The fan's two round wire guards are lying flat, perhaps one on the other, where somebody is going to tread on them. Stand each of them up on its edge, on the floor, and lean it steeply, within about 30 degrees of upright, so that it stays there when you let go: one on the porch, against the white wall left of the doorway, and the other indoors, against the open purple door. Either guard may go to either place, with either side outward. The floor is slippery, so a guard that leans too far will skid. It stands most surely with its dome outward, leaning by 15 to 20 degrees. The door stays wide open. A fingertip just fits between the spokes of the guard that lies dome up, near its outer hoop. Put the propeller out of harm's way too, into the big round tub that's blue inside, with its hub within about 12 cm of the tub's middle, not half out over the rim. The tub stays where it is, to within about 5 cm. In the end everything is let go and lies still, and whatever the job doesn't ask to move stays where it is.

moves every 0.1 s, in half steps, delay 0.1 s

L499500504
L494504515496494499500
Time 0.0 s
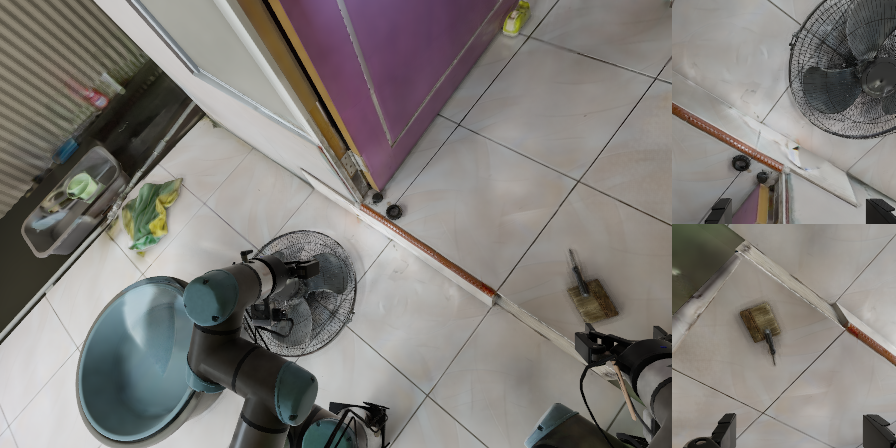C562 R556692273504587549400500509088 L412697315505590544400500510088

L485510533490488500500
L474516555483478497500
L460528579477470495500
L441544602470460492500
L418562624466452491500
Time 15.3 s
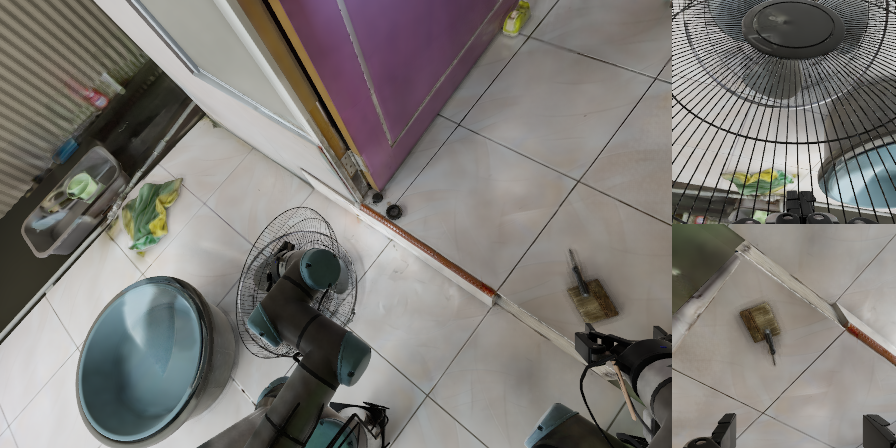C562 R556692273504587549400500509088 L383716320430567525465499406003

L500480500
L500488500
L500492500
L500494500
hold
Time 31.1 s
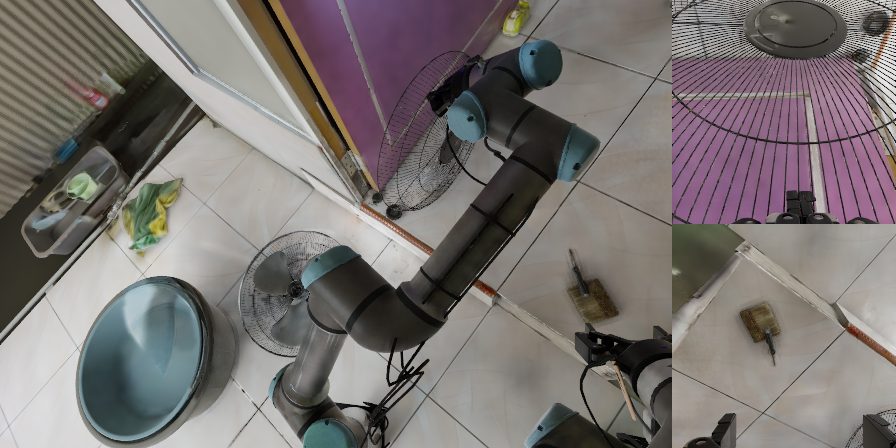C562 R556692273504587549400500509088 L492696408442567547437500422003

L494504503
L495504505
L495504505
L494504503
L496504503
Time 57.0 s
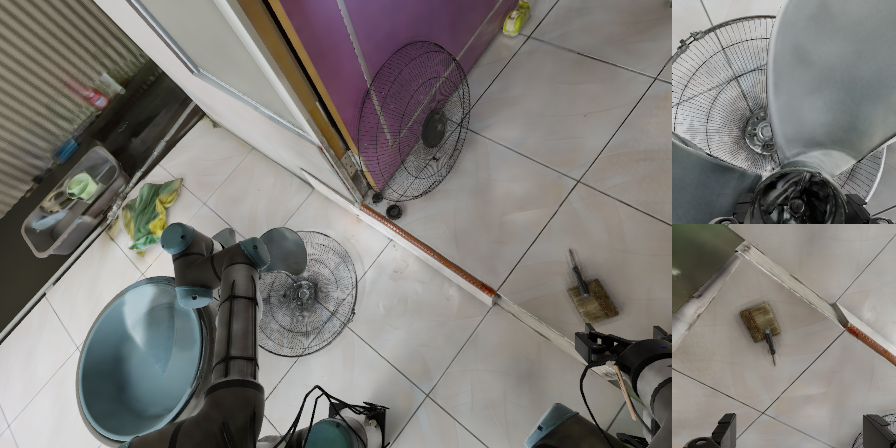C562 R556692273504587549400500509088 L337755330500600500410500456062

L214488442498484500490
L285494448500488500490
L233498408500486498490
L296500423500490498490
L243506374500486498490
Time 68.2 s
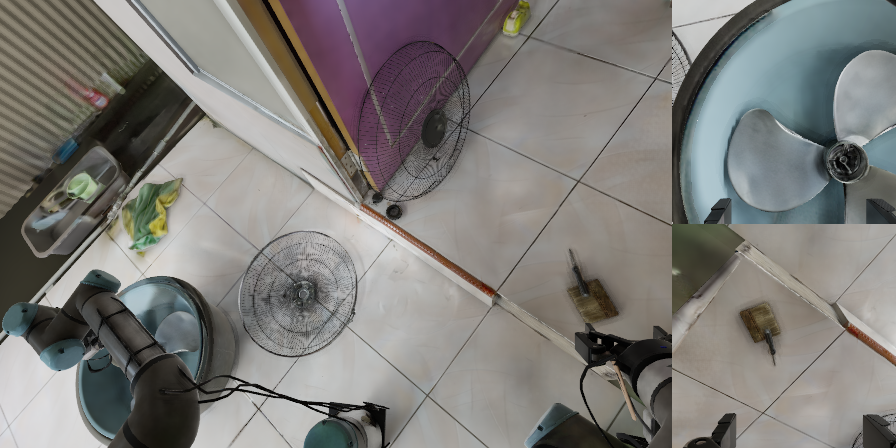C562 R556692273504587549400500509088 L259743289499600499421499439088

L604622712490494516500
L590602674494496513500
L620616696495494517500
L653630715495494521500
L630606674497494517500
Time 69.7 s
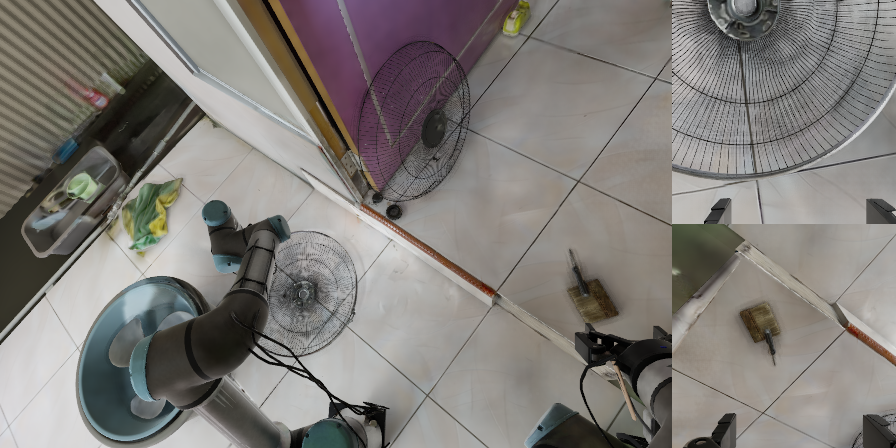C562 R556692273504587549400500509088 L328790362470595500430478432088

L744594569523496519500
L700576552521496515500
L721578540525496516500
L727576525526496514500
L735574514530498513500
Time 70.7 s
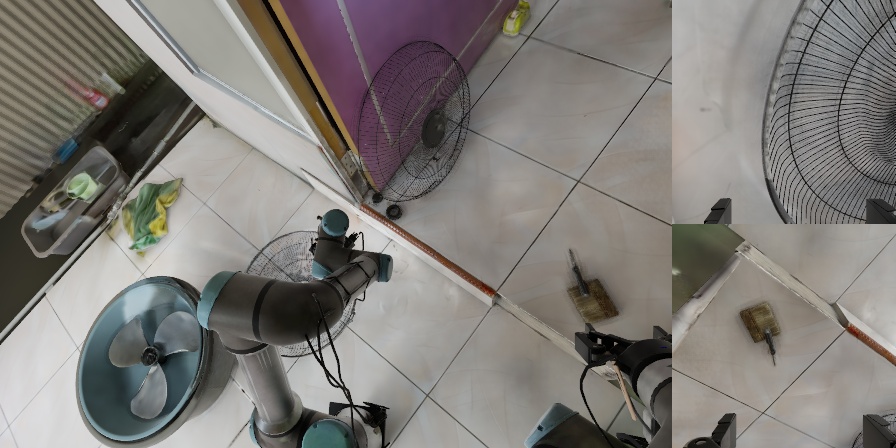C562 R556692273504587549400500509088 L391811371457588522435487425088

L543512493508500501500
L522508497
L510506498
L504504499
hold
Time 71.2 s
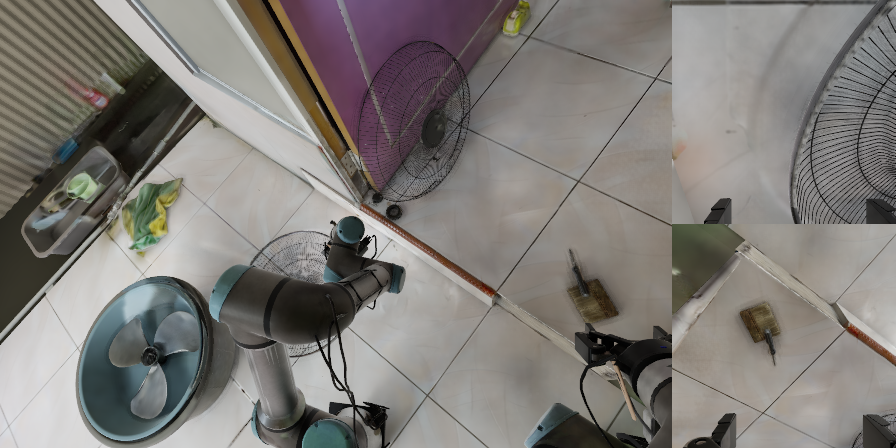C562 R556692273504587549400500509088 L397812370457587525435490424088

hold
hold
hold
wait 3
L496508503500500500460
L493518505500500498460
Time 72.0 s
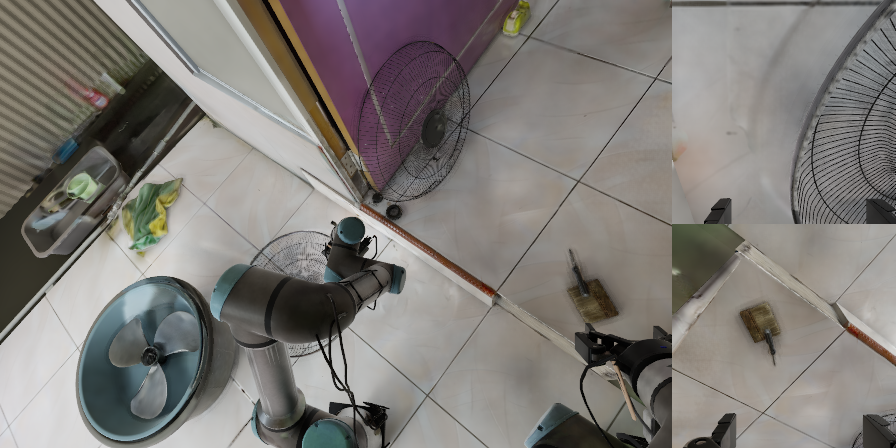C562 R556692273504587549400500509088 L397813370457587525435490424088

L489526506500500498460
L487530508
L489526506500500498468
L489524508500500498482
L489522508
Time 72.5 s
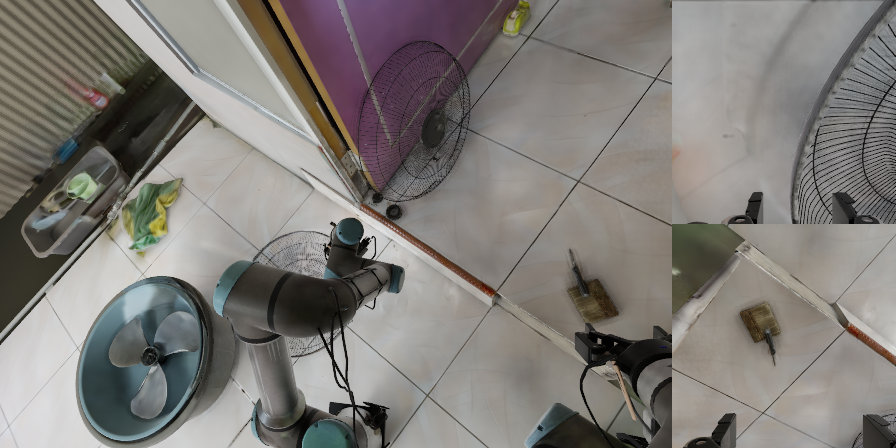C562 R556692273504587549400500509088 L395816371458587525435490424048

L489522508
L491520507
L491520505
L493518505
L493516505
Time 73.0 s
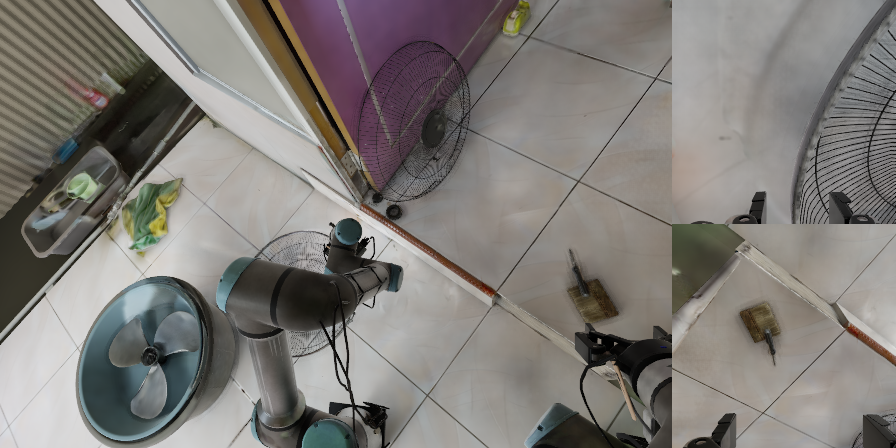C562 R556692273504587549400500509088 L394820371458587525435490424045

L493514505
L495512505
L495510505
L495510505
L496508503
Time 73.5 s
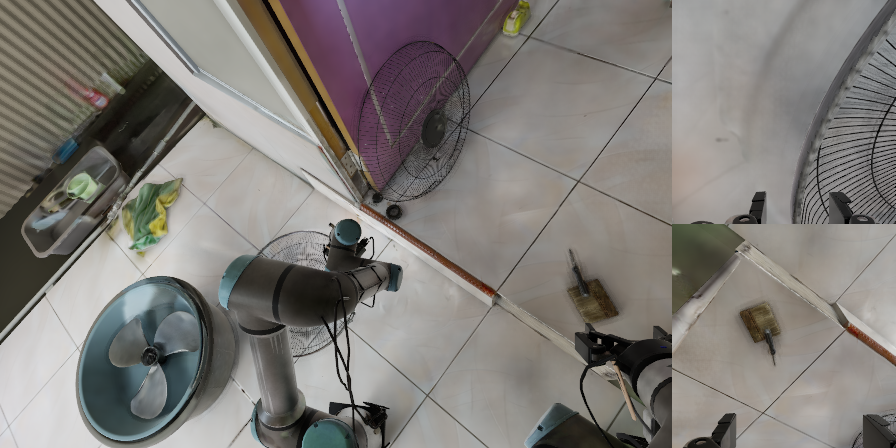C562 R556692273504587549400500509088 L393822372458587525435490424045

L496508503
L496508503
L496508503
L496508503
L497508505
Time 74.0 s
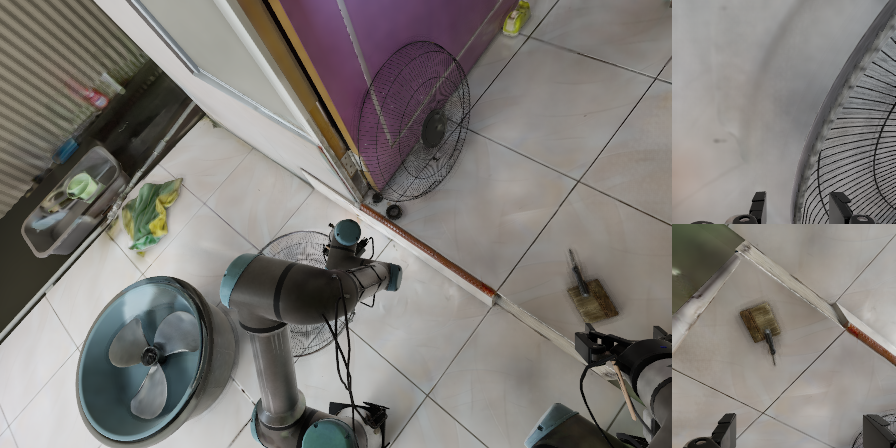C562 R556692273504587549400500509088 L392823372458587525435490424045

L497506505
L497506505
L496506503
L496506503
L496508503
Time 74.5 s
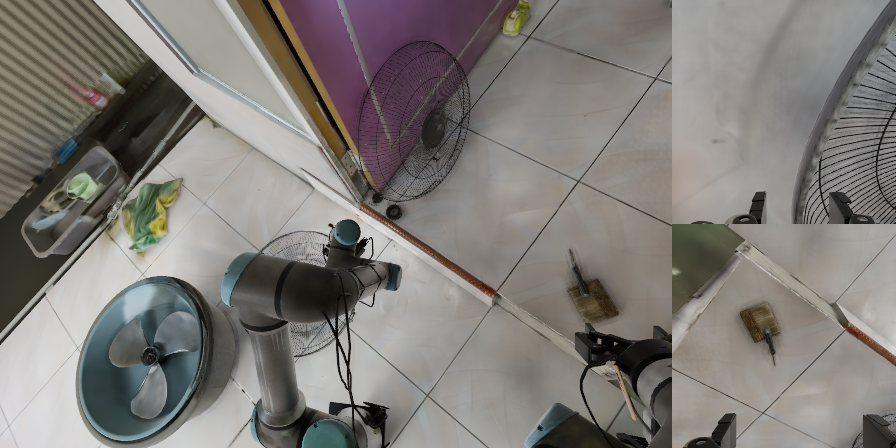C562 R556692273504587549400500509088 L391824373458587525435490424045

L496506503
L498504502
hold
hold
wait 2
L500500500500500500460
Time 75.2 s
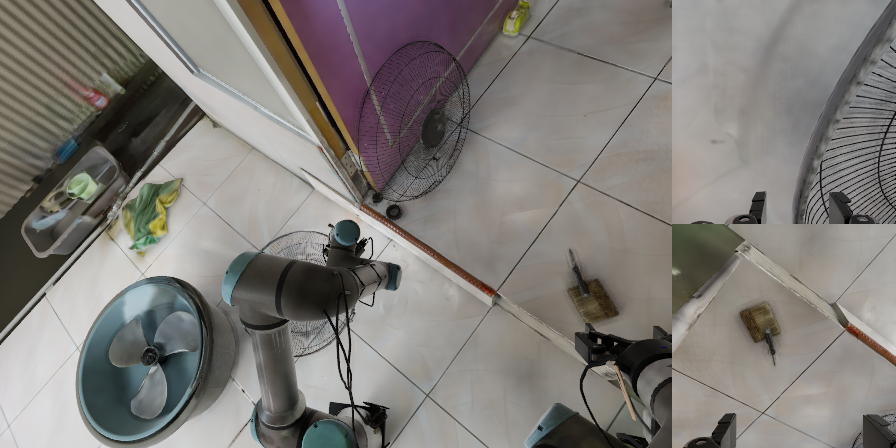C562 R556692273504587549400500509088 L391825373458587525435491424045

L500500500500500500460
L500500500500500500460
hold
L500500500500500500466
L500500500500500500480
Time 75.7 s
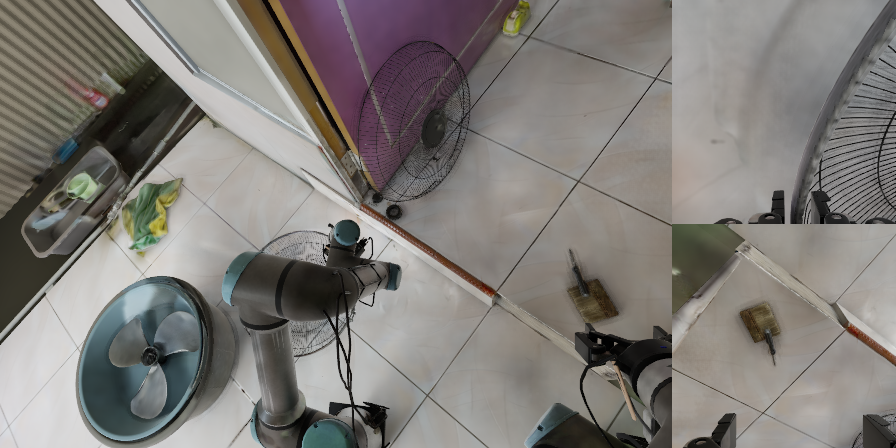C562 R556692273504587549400500509088 L391825373458587525435491424017

L500500500500500500484
L500500500500500500484
L500500500500500500484
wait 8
L499472504509500495490
L495442509517500491490
L485408523528500484490
L478380538533500477490
L464370552536500474490
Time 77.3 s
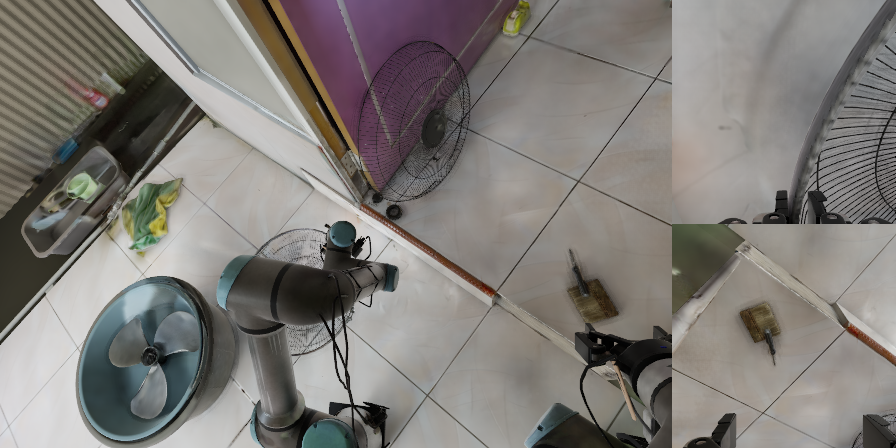C562 R556692273504587549400500509088 L390818375462587531435499424017

L455366564536500472490
L445368573534500472490
L439370578534500472490
L434372585532500475490
L431374588531500475490
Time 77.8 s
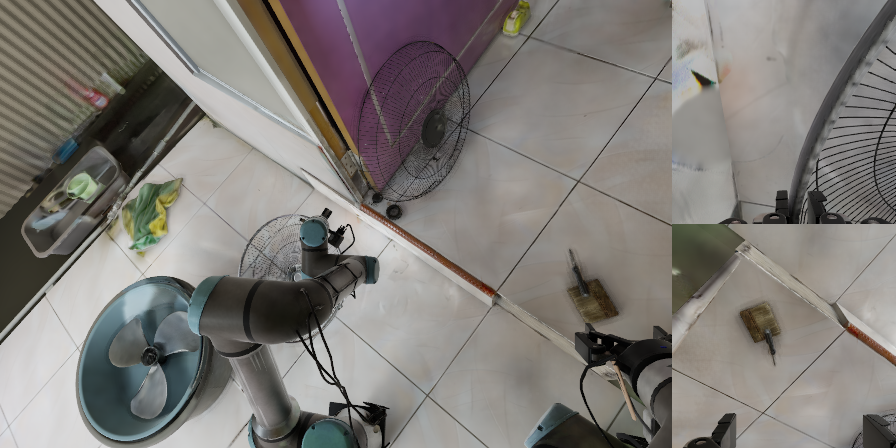C562 R556692273504587549400500509088 L383799385475585546437522426016

L427378592531500477490
L426380595529500477490
L424384597529500477490
L420386599527500478490
L418390600527500478490
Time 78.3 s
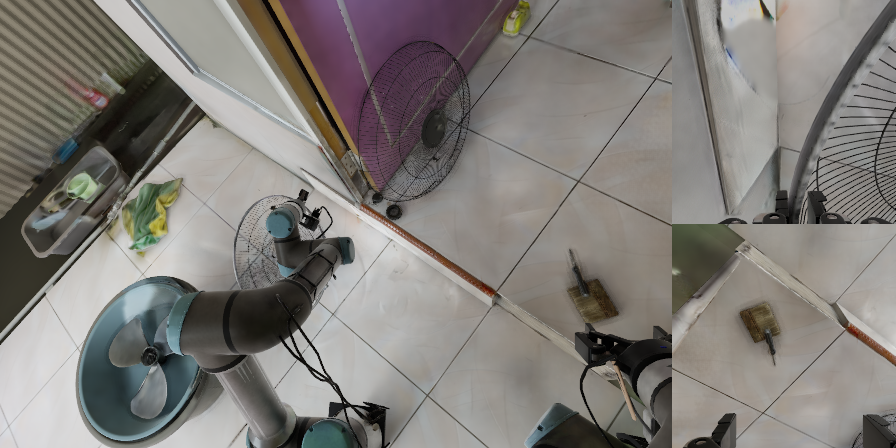C562 R556692273504587549400500509088 L372782399485579559441540430016

L416398600527500478490
L416402600527500478490
L414404600527500478490
L415406602527500478490
L415406602527500478490
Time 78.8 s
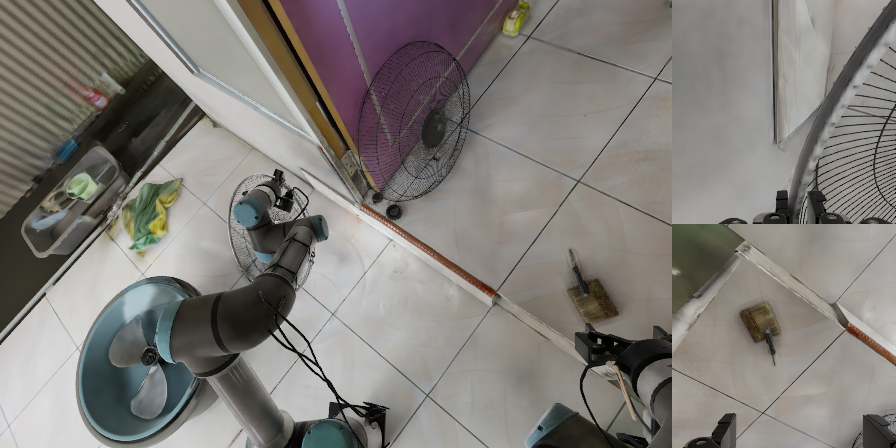C562 R556692273504587549400500509088 L359767414494572570447556437016

L413408603527500478490
L413410605527500478490
L413410605527500478490
L413412605529500475490
L411412605531500475490
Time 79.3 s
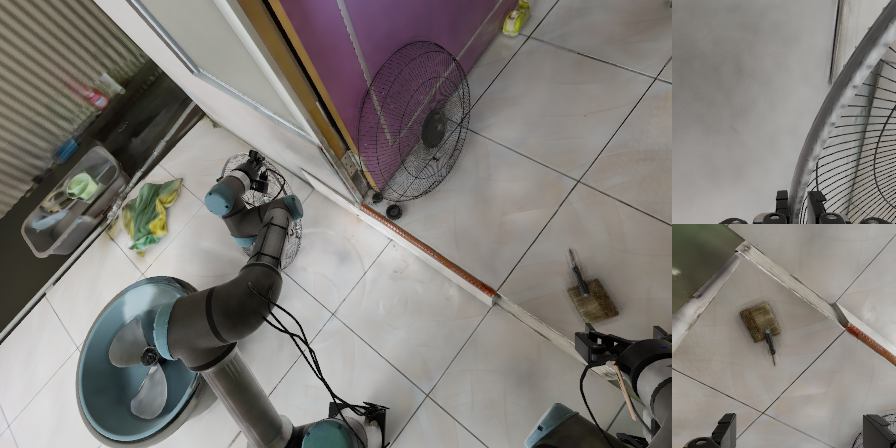C562 R556692273504587549400500509088 L346753430502561579454571446016

L411414605532500473490
L413414605534500470490
L415412602537500468490
L423414593539500468490
L430414582541500465490
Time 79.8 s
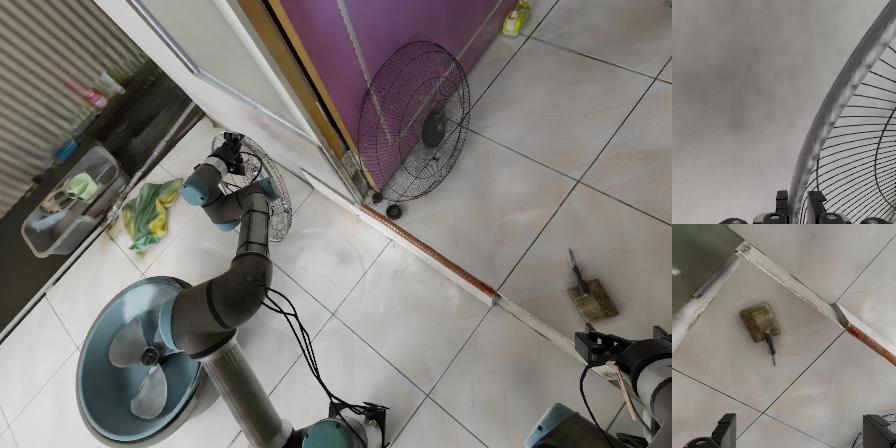C562 R556692273504587549400500509088 L333740446510546589466585460016

L447412563539500468490
L461410547537500468490
L476430528529500477490
L486450514518502485490
L493470507511502492487
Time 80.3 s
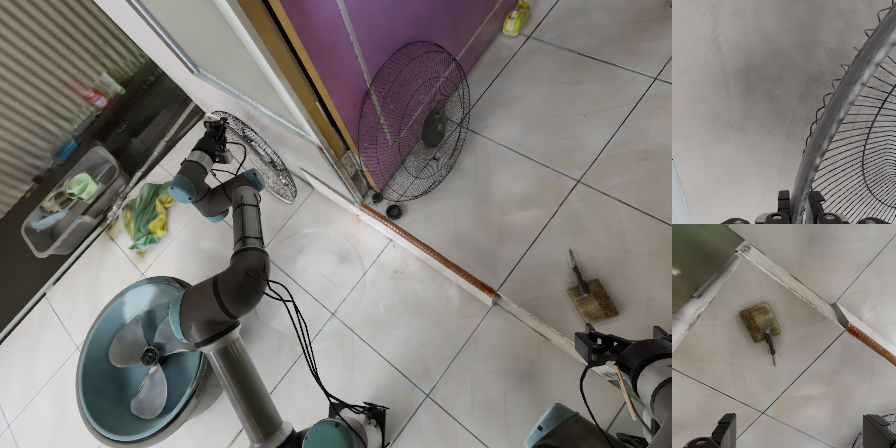C562 R556692273504587549400500509088 L326729454515527595481595476012

L498482502505502495488
L502488502504500497488
L502492502502500500488
L502494502
L502494502
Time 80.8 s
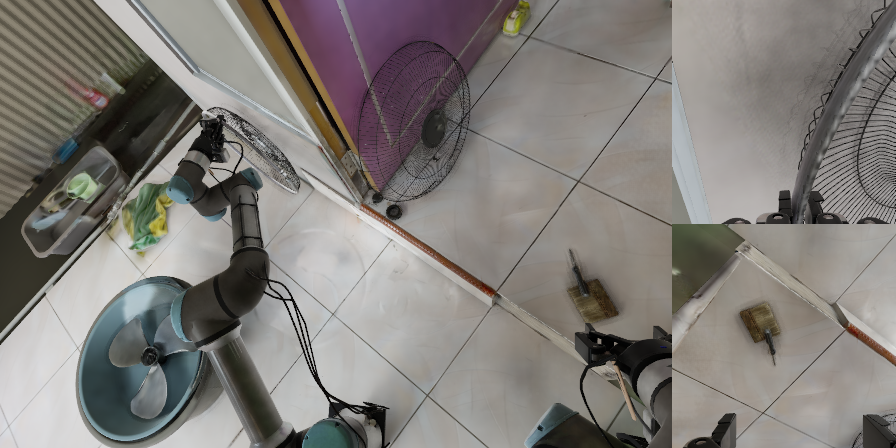C562 R556692273504587549400500509088 L326727455516525596482596478013

L502496502
L502498502498500502490
L502500500497500505490
L502502500495500505490
L502502500493500505490
L502500498493500507490
L500500498493500505490
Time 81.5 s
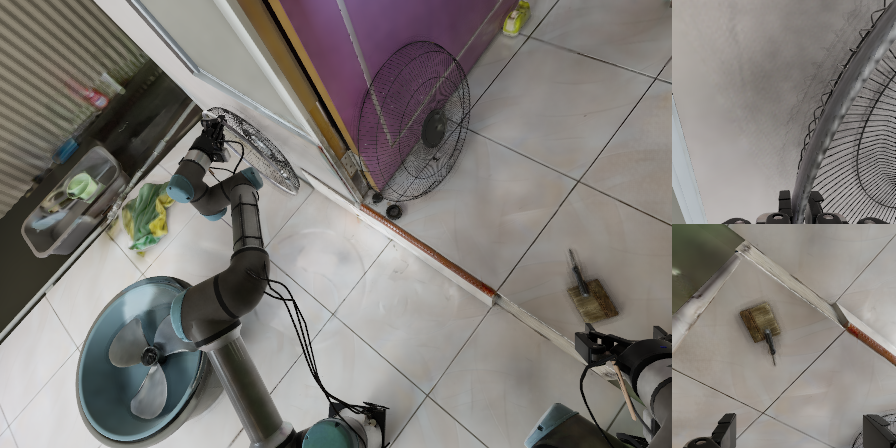C562 R556692273504587549400500509088 L326728455515527595480595476013

L500502498493500507490
L500502498491500507490
L500500498493500505490
L500498498495500505490
hold
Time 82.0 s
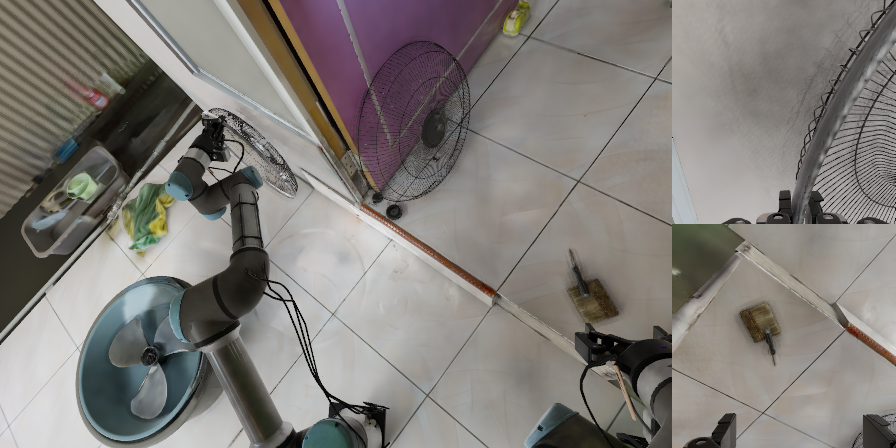C562 R556692273504587549400500509088 L326729455514531594477593472013

L500496498
L500496500
L500496500
hold
hold
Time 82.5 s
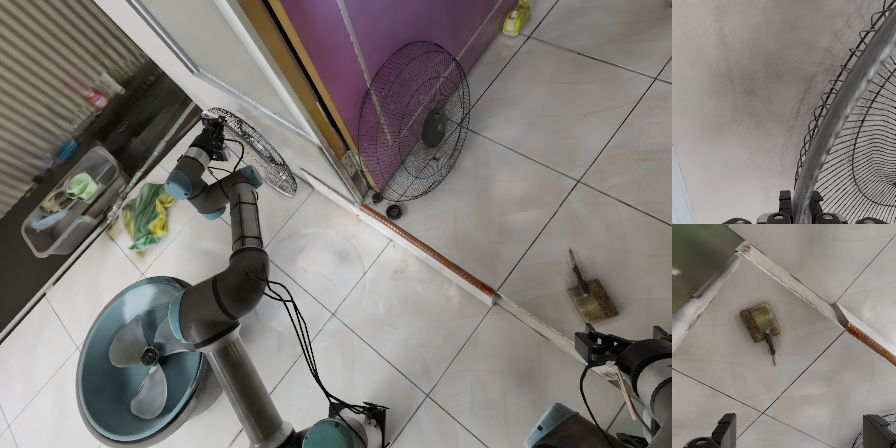C562 R556692273504587549400500509088 L326729455514532594476593471012

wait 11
L500504500
L500506500
L500508500
L500510500
L500512500
L500514500
L500514500
L500514500
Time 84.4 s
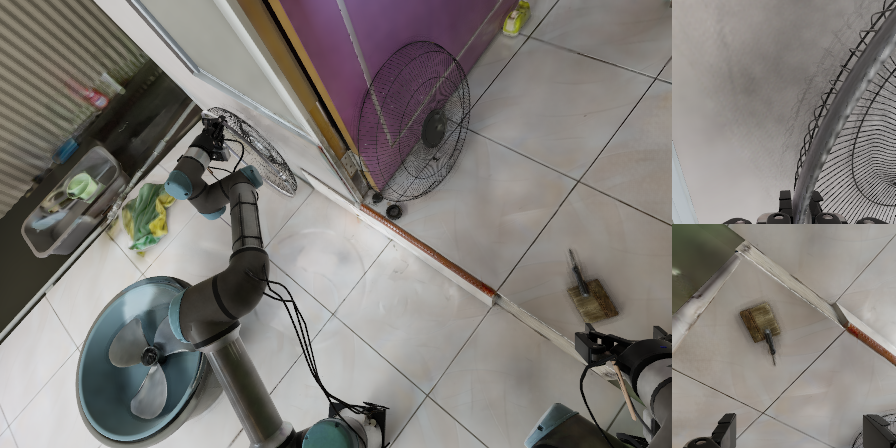C562 R556692273504587549400500509088 L326729455514532594476593472012

L500514498
L500512498
L500512498
L500512500
L500514500
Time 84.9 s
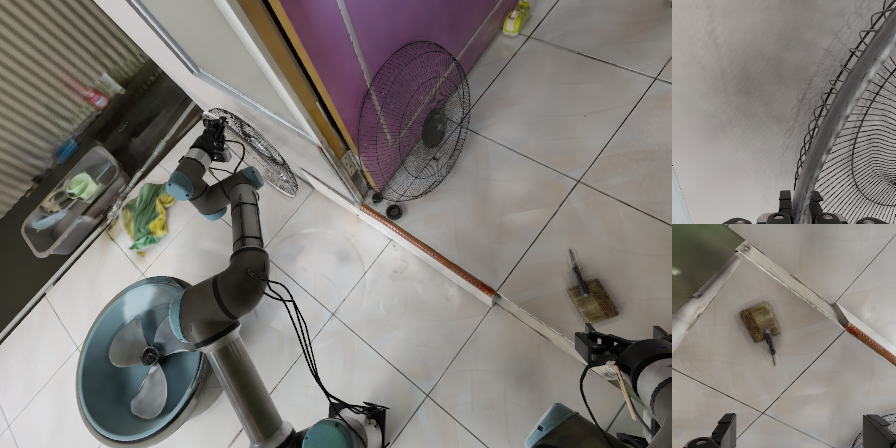C562 R556692273504587549400500509088 L326730455514532594476593472012

L500514500
L500514500
L500500500
hold
hold
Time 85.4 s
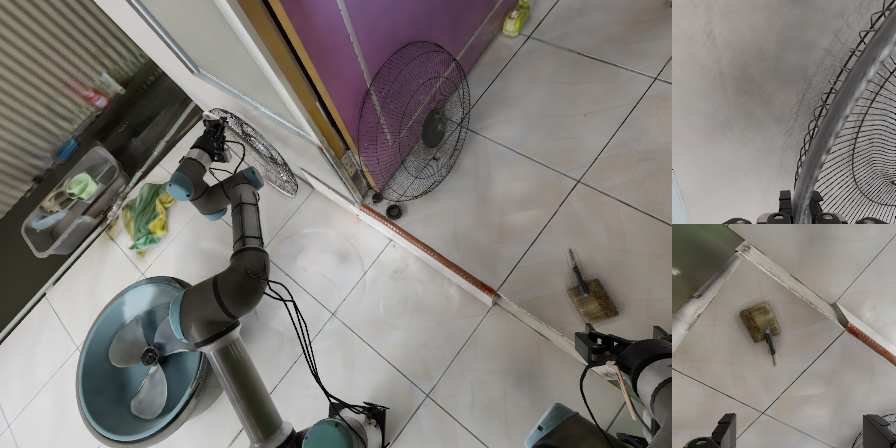C562 R556692273504587549400500509088 L326730455514531594476593472012

hold
L500502500
L500504500
L500506500
L500506500
L500504500
L500504500
L500504500
L500504500
L500504500
L500504500
L500504500
L502504502
L503504504
L505504503
L505504505
L500500500
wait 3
L500500502
L502502502
L503502504
L505502505
L505502507498500502490
L507502507
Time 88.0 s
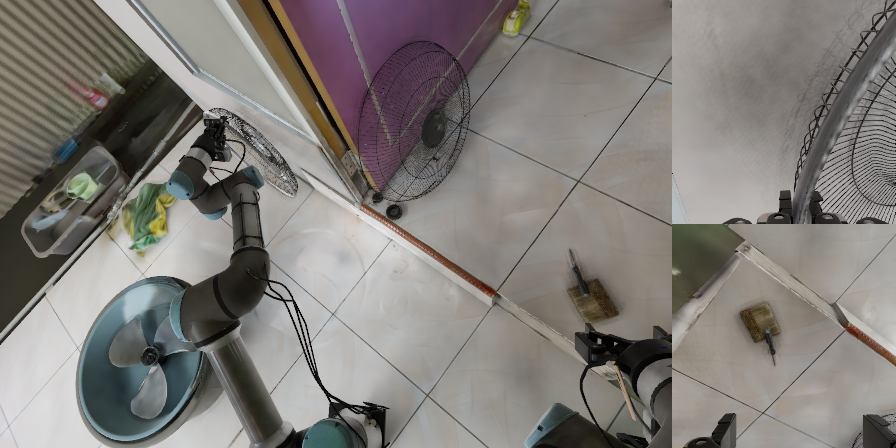C562 R556692273504587549400500509088 L327730455514532594476593472012

L507502509
L507502507
L507502509
L509502509498500502490
L509502509
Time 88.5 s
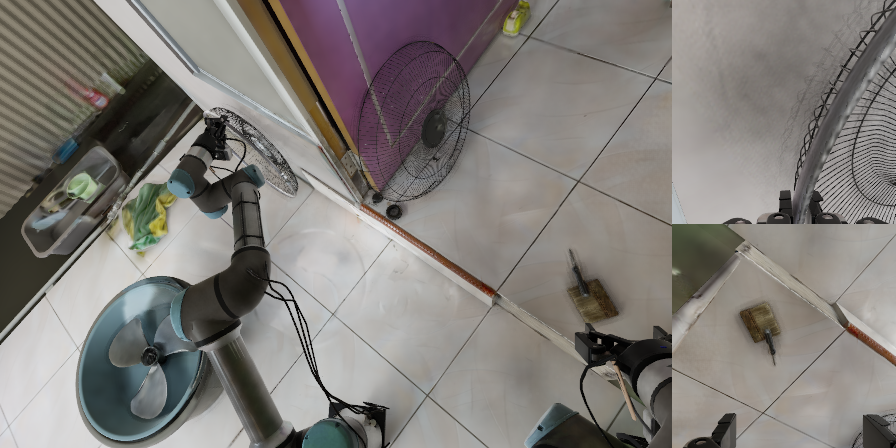C562 R556692273504587549400500509088 L327730456513533593475592471012

L509502507
L507502505
L507502505
L507502503
L507502503
L507500503
L507500503
L507500503
L507500503500502500540
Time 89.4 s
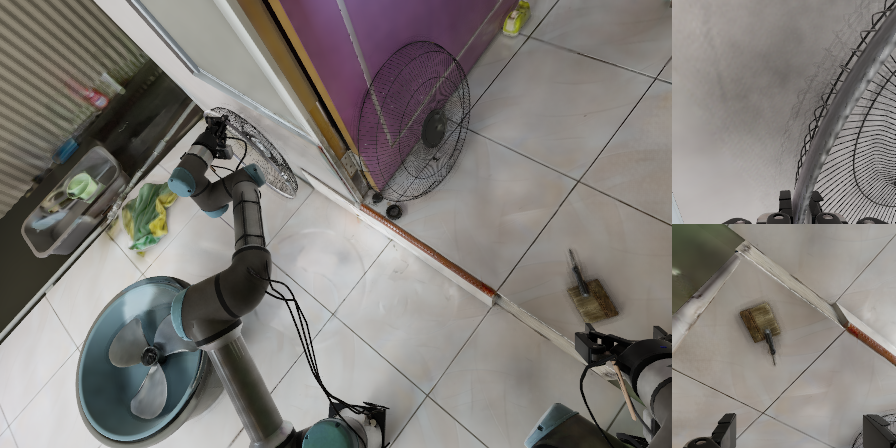C562 R556692273504587549400500509088 L327730457513534593475592470012

L507500503500502500540
L507500503500502500540
L507500503500500500540
L502502502500500500540
L500504502500500500540
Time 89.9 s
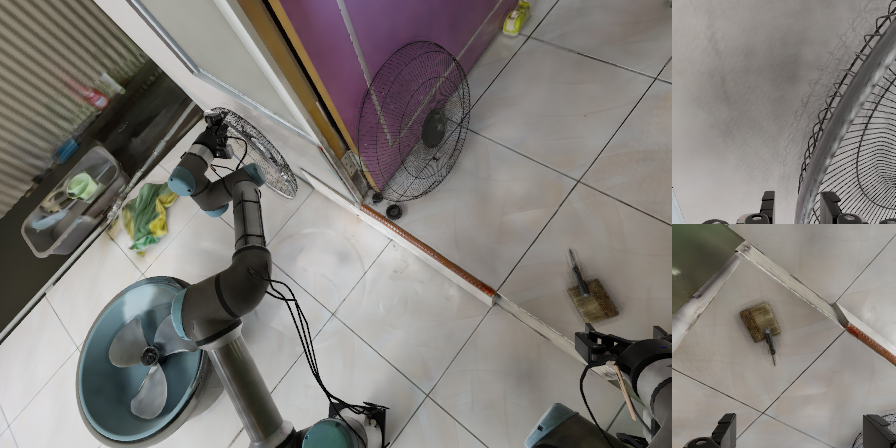C562 R556692273504587549400500509088 L328730457513534593475592470048

L500504500500500500540
L500504500500500500536
L500502500500500500530
L500500500500500500519
L500500500500500500505
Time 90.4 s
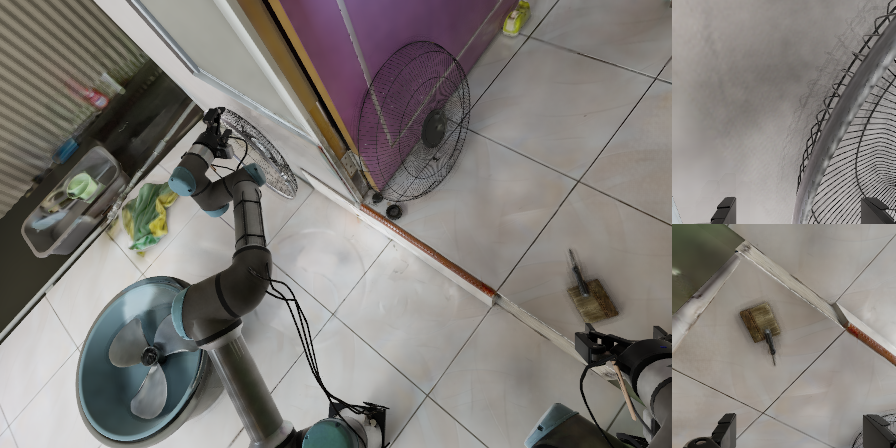C562 R556692273504587549400500509088 L328731457513534593475592470088

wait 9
L498496490
L497492478
L495488468
L494478460
L493478457
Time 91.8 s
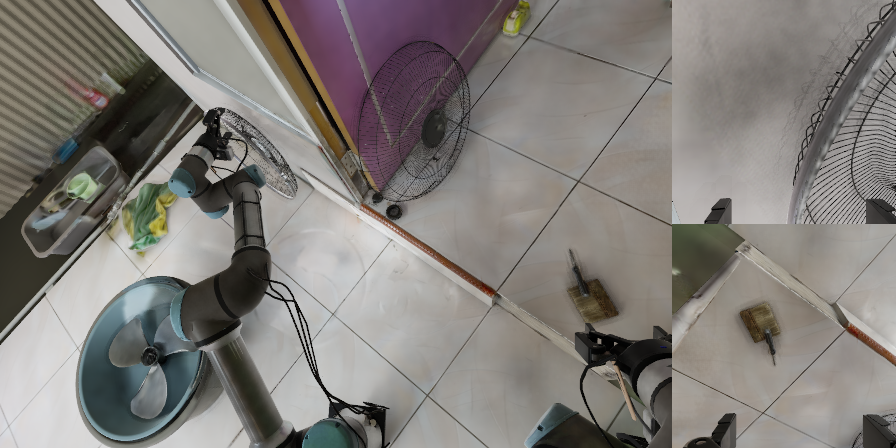C562 R556692273504587549400500509088 L328730455513534593475592470088

L493478457
L490460439
L488442423
L486418409
L484400399
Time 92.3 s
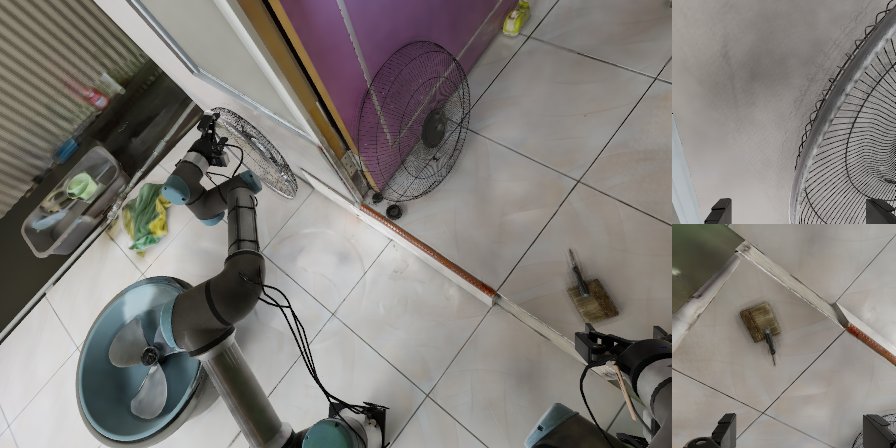C562 R556692273504587549400500509088 L327725446513534593475592470088

L486390397
L486386397
L490414421
L494440446
L495464468
